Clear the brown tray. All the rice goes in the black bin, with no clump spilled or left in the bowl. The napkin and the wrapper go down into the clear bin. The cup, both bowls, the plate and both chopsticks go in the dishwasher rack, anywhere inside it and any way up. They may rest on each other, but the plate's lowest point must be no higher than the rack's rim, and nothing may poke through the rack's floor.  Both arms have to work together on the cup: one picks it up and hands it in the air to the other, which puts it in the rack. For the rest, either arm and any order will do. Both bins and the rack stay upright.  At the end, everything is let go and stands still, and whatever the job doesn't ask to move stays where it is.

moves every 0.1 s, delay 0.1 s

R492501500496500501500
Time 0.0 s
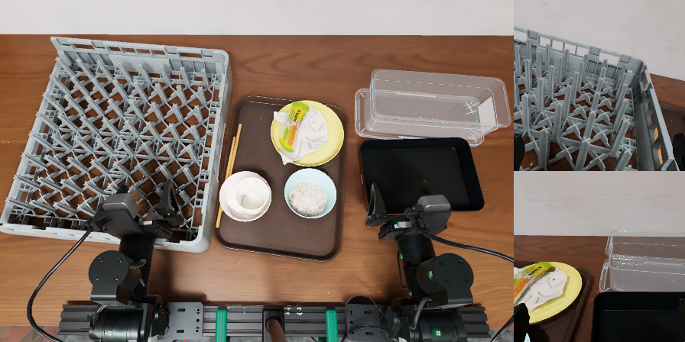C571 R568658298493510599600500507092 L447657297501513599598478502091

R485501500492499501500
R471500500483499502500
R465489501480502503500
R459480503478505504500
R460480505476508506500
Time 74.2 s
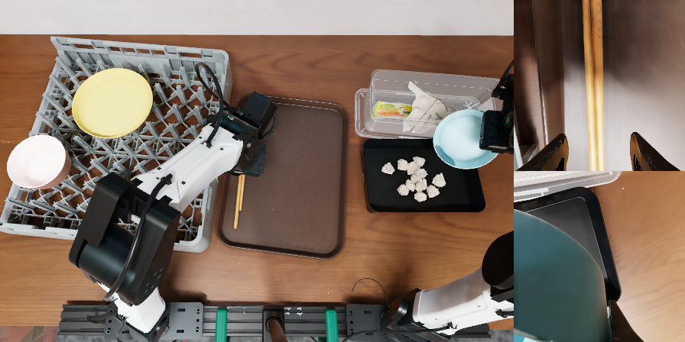C571 R619658316526596508594477475006 L492690319501599517599501489038

L499532501492499503500
L501528504494499503500
L503524506495499502500
L504516507
L503512506
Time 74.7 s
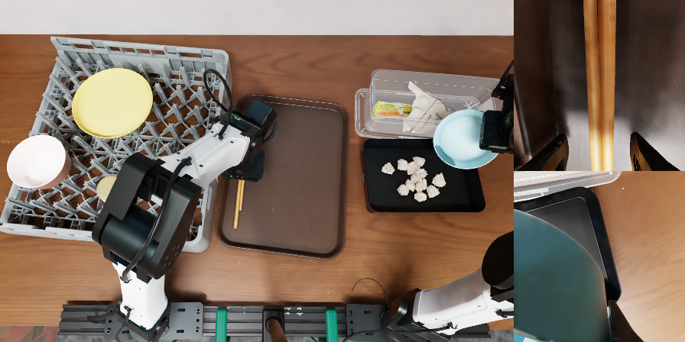C571 R619658316526596508594477475006 L491699317497600508599504490038

L501512503498499502486
L501512503498500502486
L500512502498499502493
L499512502
L499512502498499503500
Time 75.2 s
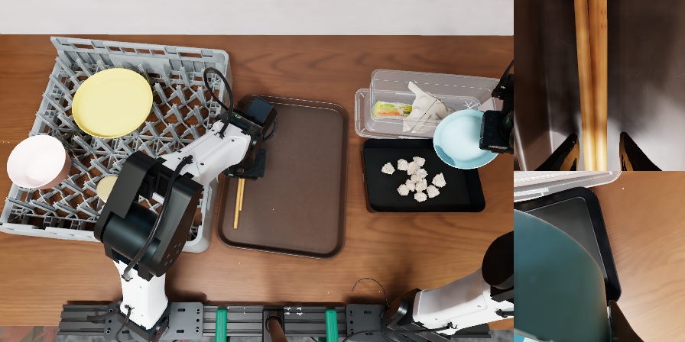C571 R619658316526596508594477475006 L492699318498600507599502490024

L499512502498499503500
R490500498499500502495 L499512502498499502485
R480500495498501503495 L499512502499499502485
R460501492498503506495 L499512502499499503493
R441502490498504508495 L498512502498499503500
R426507485496506511495 L498512502498499503500
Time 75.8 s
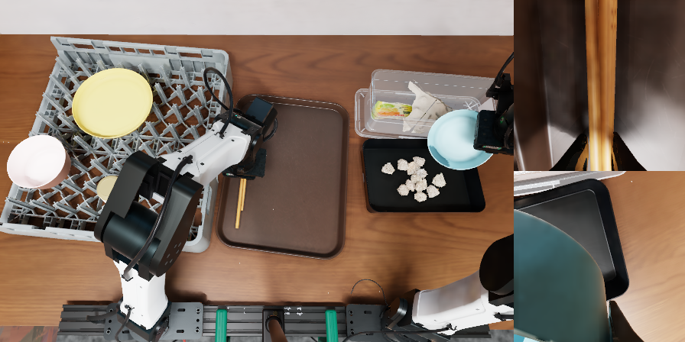C571 R612656315524597507595479475006 L492699318499600507599502490014

R420512481494508513495 L499512502498500503500
R418514480493510513495 L499502502498499503505
R417514479492511514495 L499491502498499503500
R417513478492512514495 L501467503
R417513477492512513495 L504445507
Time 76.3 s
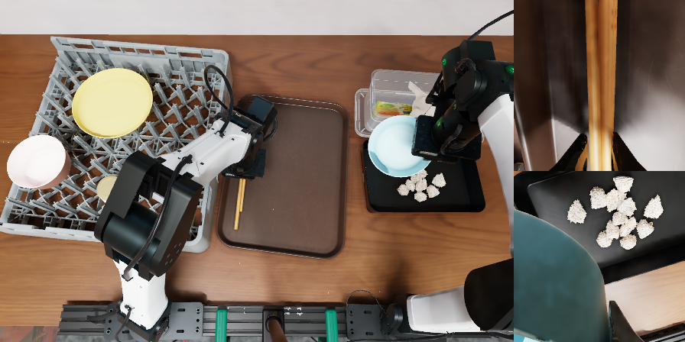C571 R580655309510599502596491474006 L491698317497600504599504490014

R417512476491512513495 L507425511504500499500
R417512475490513513495 L510412514507500498500
R418512475490513513495 L500414515507499498500
R418512475489513513495 L489421515506499498500
R418512475488513512495 L462450520505497498500
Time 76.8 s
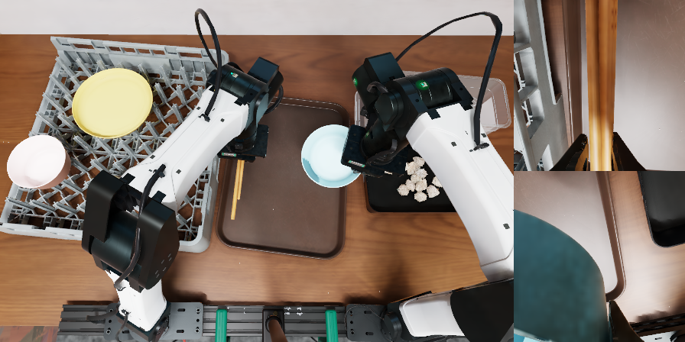C571 R545656302493600496595505468006 L491668317495600502599505490014

R417513478488513512495 L440474525505497498500
R416513482488512512495 L426492524502497499500
R415511483488512512495 L423500519500499500500
R415509482488512511495 L425505517499501500500
R415510481488511511495 L427506518499502500500
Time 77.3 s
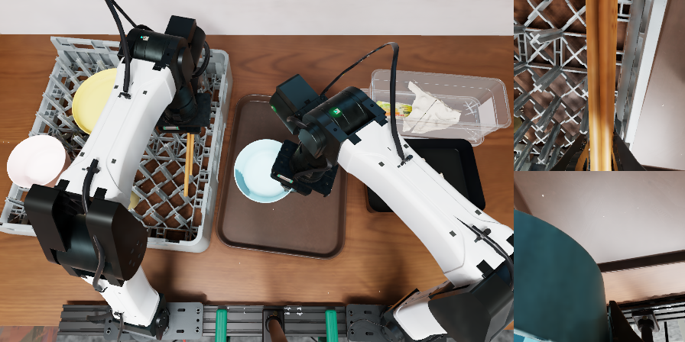C571 R512657294476597489590517459006 L463659327497600506600503501014

R416510481488511510495 L427507519499502499500
R417511480488510509495 L427508523499502499500
R422512481488510508495 L431509525499502499500
R427512482488509508495 L435510523498502499500
R445513486489508505495 L452509518498503498500
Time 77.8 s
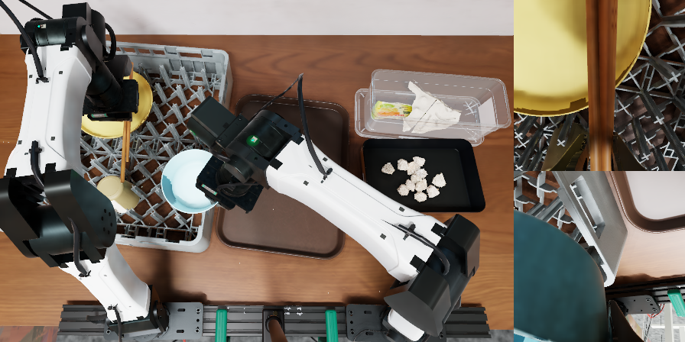C571 R477657287460590485582529451006 L429659335497600507600503507013

R459513489491506503495 L466509515499503498500
R477513493493505500495 L486507510499504498500
R486513496495503499495 L497506507499503499500
R492513498496501499495 L502506505499502499500
R493514499497500499495 L502506505
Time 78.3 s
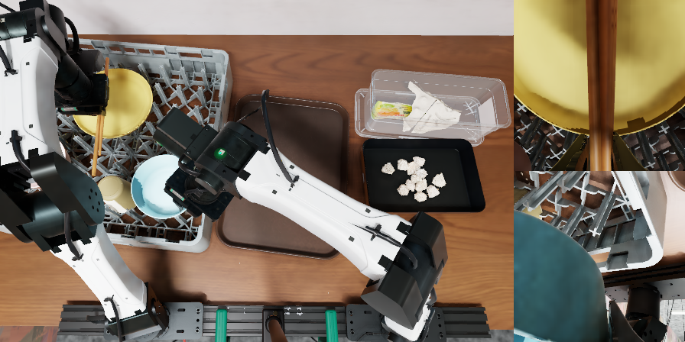C571 R466656284454587483577530443006 L417660338497600507600502506013

R493515498497500499495 L502507503
R494515499497500498495 L502507504
R494515498497499498495 L502507503
R494515498497499498495 L502506503
R495515498497499498495 L502507503
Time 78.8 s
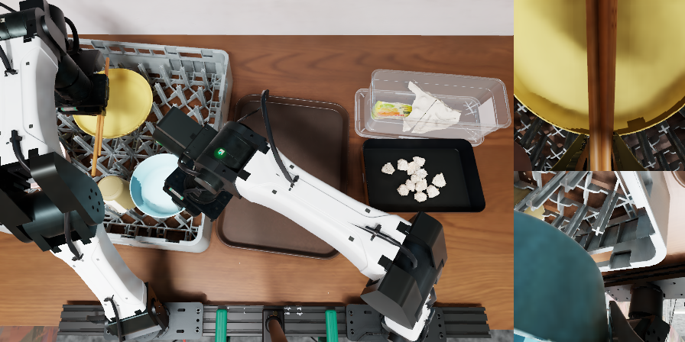C571 R466656285453587483576530443006 L417660338497600507600502506013

R495516497497499498495 L502506503
R495516497497499498495 L502507503
R495516497497499498495 L502507504
R495516497497499498495 L502506503
R495516497497499498495 L502506504
R496514498498499498495 L502506503
R498509498 L502506504
R499504499 L502507504
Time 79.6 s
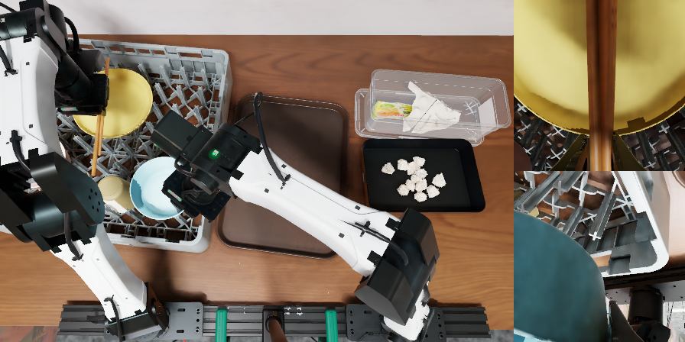C571 R465659284455587481577528443006 L417660338497600507600502506013

R500502499 L502507504
R500502499 L502506504
R500502499 L502506503
R500502499 L502506504
R500502499 L502507504
R500502499 L502507504
R500502499 L502507503
L502506504
R498509500498500498495 L502513503496501498500
R496515500498500496495 L502519503494501498500
R492525500497500494495 L502526504493501497500
R490528500497500493495 L502530504492500497500
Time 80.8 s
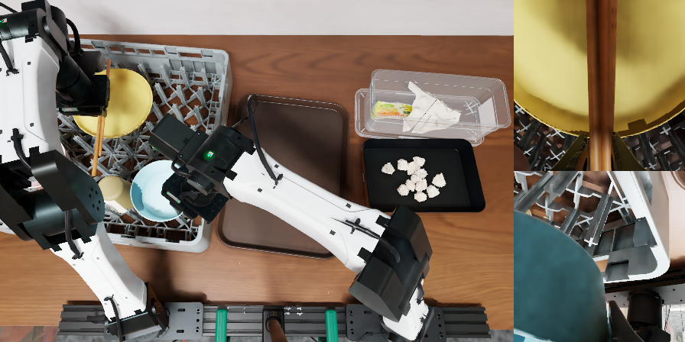C571 R463663284457588479578525443006 L417662338498600505600502505013

R492525501498501494495 L502529503492500497500
R496521502499501494495 L502527503492500497500
R499515503500501496495 L502520503494500498500
R500512504501501497495 L502513504497500498500
R501510504501501497495 L502507504498500499515
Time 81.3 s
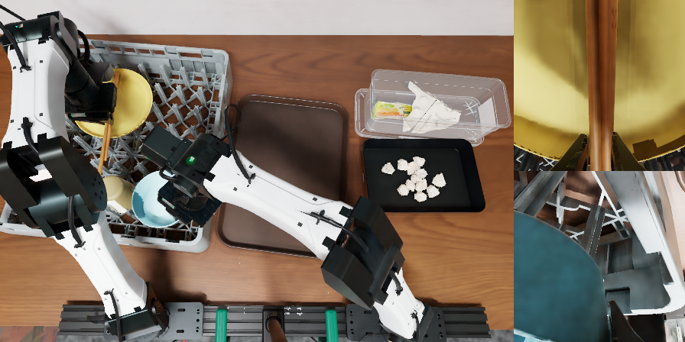C571 R461672283462589475580517442006 L417670337500600497600500505013

R502509503501501497495 L502506504499500499515
R502509503501501497495 L502506504499500499509
R502509503501501497495 L502507504
R502509503501501496495 L502507503
R503509503500501496495 L502507503
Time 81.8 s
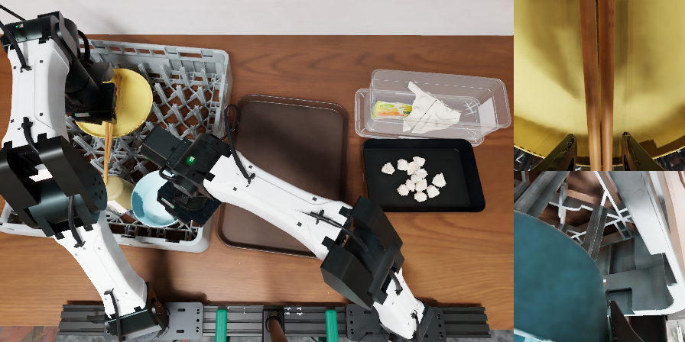C571 R460672283462589475580518442006 L417670337500600497600500505027

R502509503501501497523 L502507503
R503509503501501496523 L502507503
R504509502500501496516 L502507503
R503507503501501497500 L502507503
R503505503 L502507503
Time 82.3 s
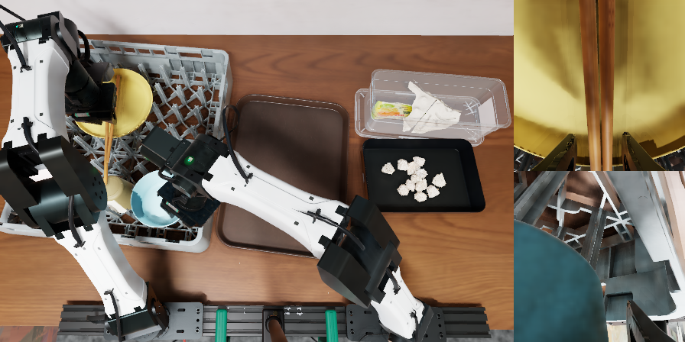C571 R460674283463589475580517442028 L417670337500600497600500505027

R503504503 L502506504
R504504503 L502495503501500500500
R504504503 L501484503504500501500
R505495502 L501464503510500503500
R506487501 L502446502515500504500
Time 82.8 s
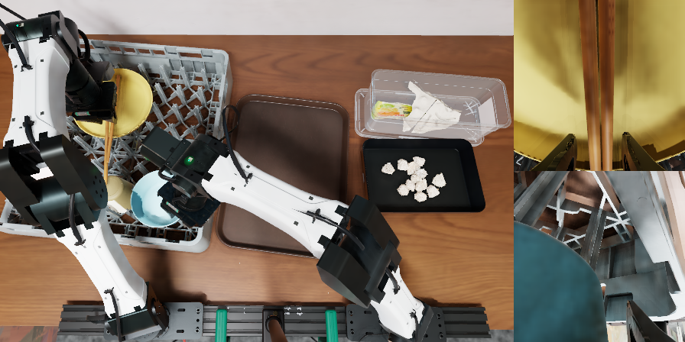C571 R460674283463589475580517442028 L417670338501600497600499505027

R509467500 L502431493518500505540
R511449500 L502426483519500505540
R522445501503501501525 L502442478514500504540
R533447503504501503525 L501463477508500502524
R545454505505500503539 L500486485502500501513
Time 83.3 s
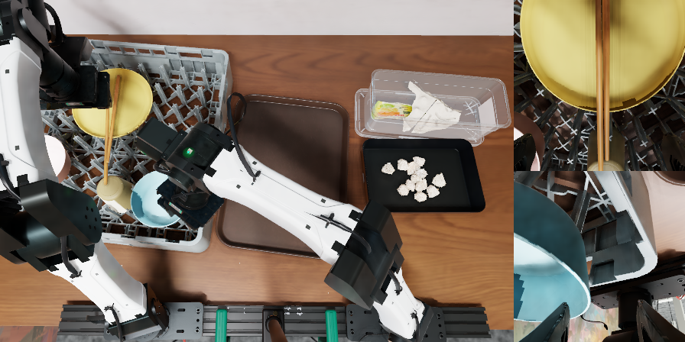C571 R464663281466590473580512442047 L418646335495598519600504506083

R553462506504500502527 L500498491
R549476505502499500525 L501501493
R539486502501499499512 L501501494
R525493500501498499506 L501501494
R517496498 L501501494
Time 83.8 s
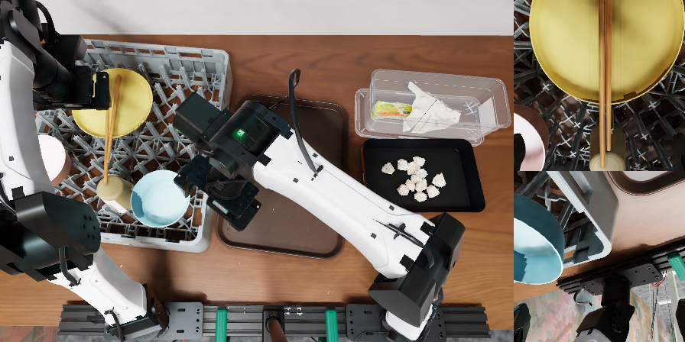C571 R479651283464590476579516441091 L418644333494598521600505506090

R512496498 L501501494
R511496498 L501501494
R511495498 L501500494
R511495498 L501500494
R511495498 L501499495
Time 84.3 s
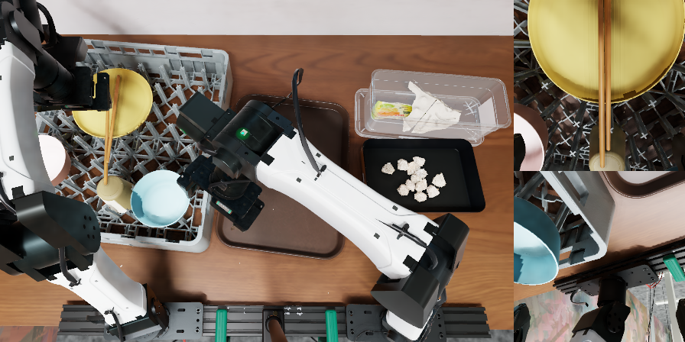C571 R480651283464590476580516442091 L418645333494598520600505506090

R511495498 L500498495
R511495498 L500498495
R509495500 L500498496
R506498501 L500497496
R503500501 L500498495
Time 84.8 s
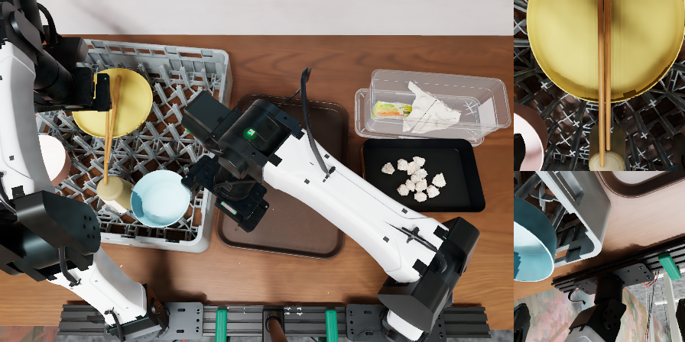C571 R482649282464590476580517442091 L418645333494598519600505505090

R502502500 L500498496
R502502500 L500497496
R502502500 L500497496
R502501500 L500497496
L500497496
L500497496
L500497496
L500497496
L500497496
L500497497
L500497497
L500498498
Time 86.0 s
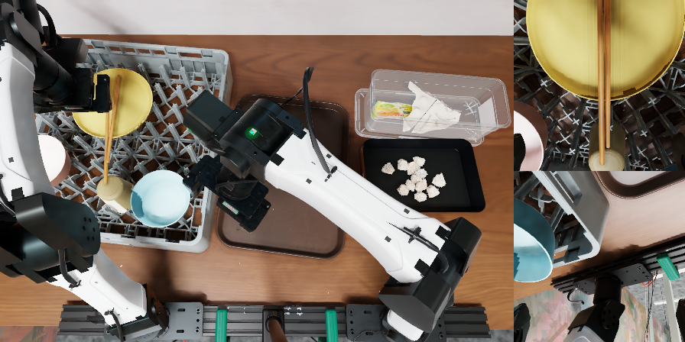C571 R482649282464590476580516442091 L418644332494598519600505506090

hold
hold
hold
hold
hold
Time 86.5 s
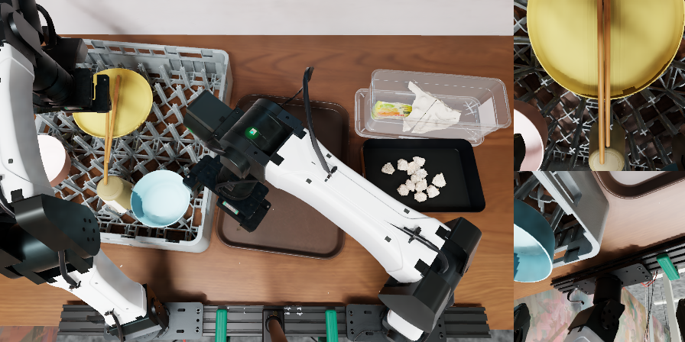C571 R482649282464590476580516442091 L418644332494598520600505506090

hold
hold
hold
hold
hold
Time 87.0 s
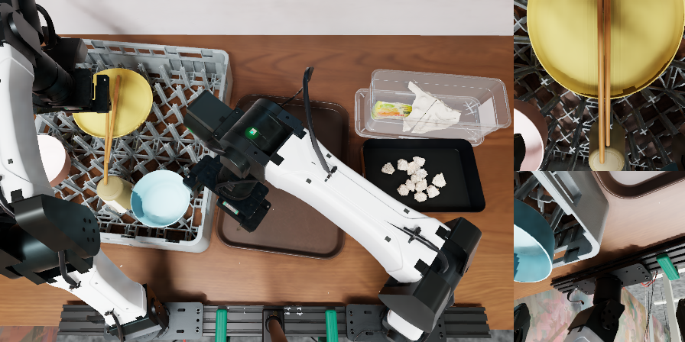C571 R482650282465590476580516442091 L418644332494598519600505506090

hold
hold
hold
hold
hold
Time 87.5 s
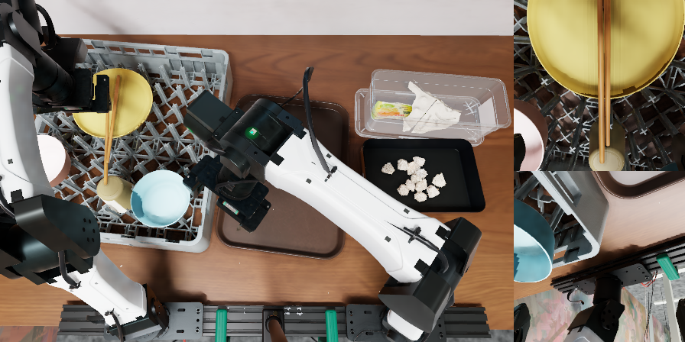C571 R482650282465590476580516442091 L418644332494598519600505506090

done
